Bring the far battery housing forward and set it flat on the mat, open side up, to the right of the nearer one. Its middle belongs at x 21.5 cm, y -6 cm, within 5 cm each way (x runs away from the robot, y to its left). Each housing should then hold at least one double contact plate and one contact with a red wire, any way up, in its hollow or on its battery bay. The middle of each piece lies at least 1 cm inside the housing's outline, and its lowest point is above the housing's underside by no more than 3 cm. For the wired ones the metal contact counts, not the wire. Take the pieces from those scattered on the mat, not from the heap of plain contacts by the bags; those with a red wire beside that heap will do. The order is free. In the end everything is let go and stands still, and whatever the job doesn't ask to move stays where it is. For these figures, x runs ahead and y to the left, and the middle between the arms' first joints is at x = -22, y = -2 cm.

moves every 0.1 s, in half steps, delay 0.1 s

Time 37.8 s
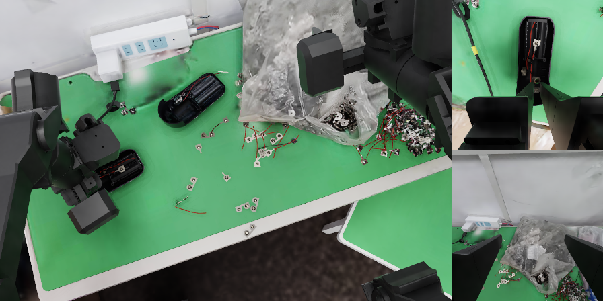C576 R535620320475562574595500532086 L440682281500600500557500418007

L496546498
L498510500
hold
hold
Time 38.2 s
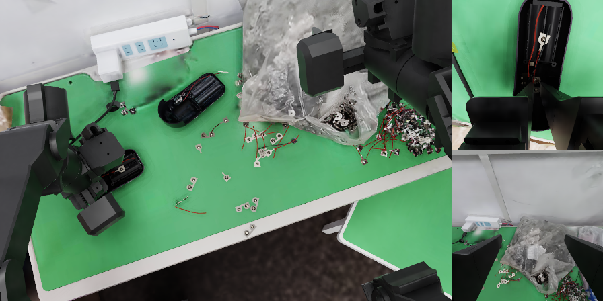C576 R535620320475562574595500532086 L440688280500600500559500420007

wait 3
L500500500500500500514
L500498500500500500508
L500486500
L500476500
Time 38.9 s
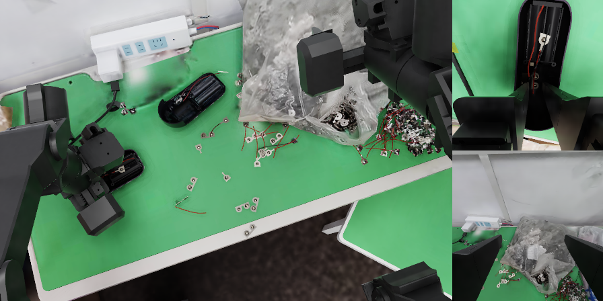C576 R535620320475562574595500532086 L440687281500600501559501420010

L500450502
L500434498
L481428494500484500527
L462434486500468500527
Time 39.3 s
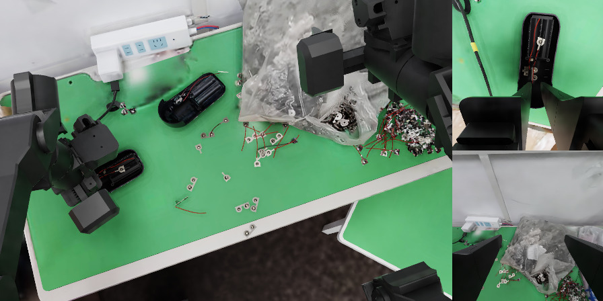C576 R535620320475562574595500532086 L439676280500600500561500421025

L454436485500472500515
L454436483500484500500
L454434485500494500500
L454434485
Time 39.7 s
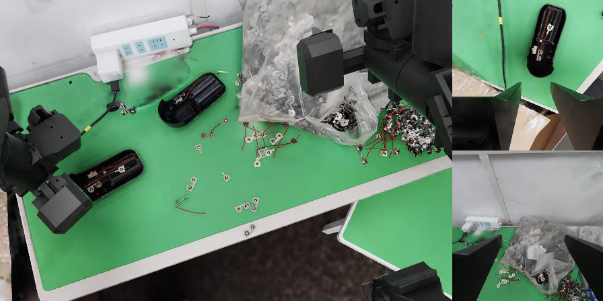C576 R535620320475562574595500532086 L429663277500600501572500431039

L473460491
L491488495
hold
hold
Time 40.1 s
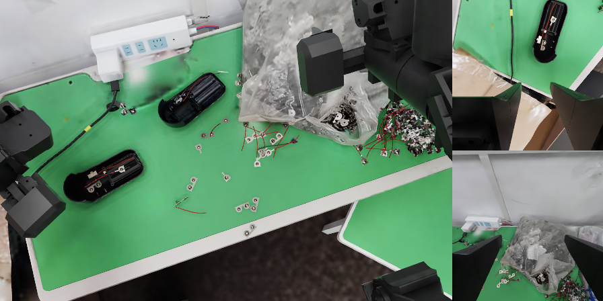C576 R535620320475562574595500532086 L426658276500600500572501431039

hold
hold
R500496500500500500460
R500494500500500500460
R500494500500500500460
